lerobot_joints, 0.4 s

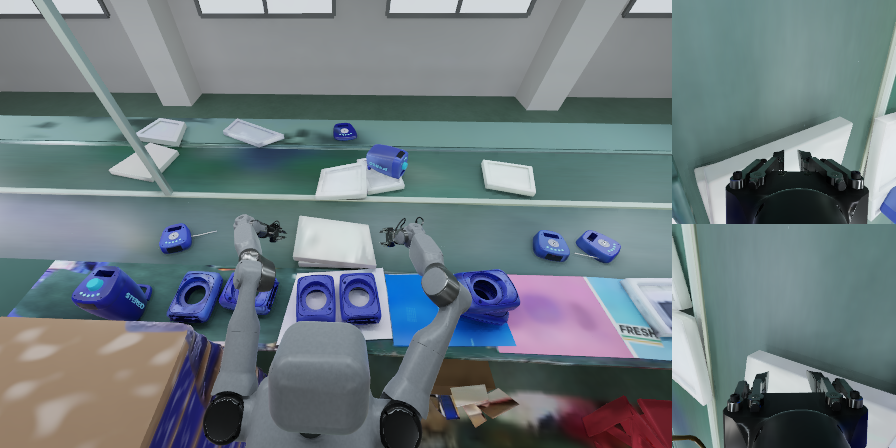R joints -133 -62 61 52 -126 -17 29, 784 -245 109, 55 34 -76, -79 -9 -61, 47. L joints 135 89 1 -43 51 40 -43, 785 240 105, 49 -37 -79, 85 0 53, 16. Camera -64 -68 1191, 65 4 -76, 4 -100 -1
{"right_j1.pos": -132.6, "right_j2.pos": -61.9, "right_j3.pos": 61.1, "right_j4.pos": 51.5, "right_j5.pos": -125.8, "right_j6.pos": -16.8, "right_j7.pos": 29.2, "right_grip.pos": 53, "left_j1.pos": 135.1, "left_j2.pos": 88.6, "left_j3.pos": 0.8, "left_j4.pos": -43.0, "left_j5.pos": 50.7, "left_j6.pos": 39.5, "left_j7.pos": -42.8, "left_grip.pos": 18}

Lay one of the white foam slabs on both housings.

{"right_j1.pos": -140.0, "right_j2.pos": -65.0, "right_j3.pos": 61.8, "right_j4.pos": 45.1, "right_j5.pos": -125.5, "right_j6.pos": -18.4, "right_j7.pos": 26.6, "right_grip.pos": 17, "left_j1.pos": 141.6, "left_j2.pos": 85.7, "left_j3.pos": -6.7, "left_j4.pos": -35.2, "left_j5.pos": 57.6, "left_j6.pos": 35.2, "left_j7.pos": -39.9, "left_grip.pos": 17}
